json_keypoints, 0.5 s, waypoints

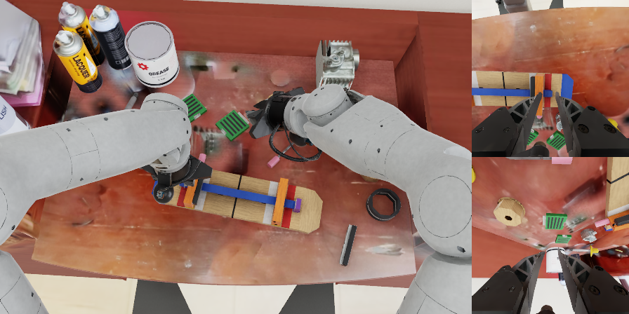R 562 -24 125, 44 53 -73, -75 66 3, 29. L 387 123 107, 0 0 -100, 11 99 0, 30. Camera 103 -12 972, 38 2 -93, 6 -100 0
{"right": {"points": [509.4, -87.6, 212.9, 580.2, -40.7, 124.6, 543.3, -8.1, 126.1]}, "left": {"points": [387.2, 123.3, 226.7, 389.9, 148.0, 106.7, 384.6, 98.3, 106.7]}}

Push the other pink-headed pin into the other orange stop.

{"right": {"points": [505.0, -64.2, 194.8, 556.3, -1.1, 103.1, 507.9, 2.5, 92.0]}, "left": {"points": [386.6, 124.7, 226.6, 389.8, 148.5, 106.3, 384.3, 98.3, 106.9]}}
